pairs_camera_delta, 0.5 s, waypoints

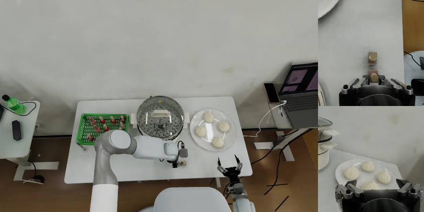R 395 294 1188, -2 -67 75, 97 -21 -16, 90. L 115 371 1307, 22 47 86, 4 87 -49, 20. Camera 1348, 1 -49 -87

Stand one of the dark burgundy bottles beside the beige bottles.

L: position x=-3 y=+0 z=-1 rotation rx=-0.1 ry=-0.1 rz=+0.1 grip=+19
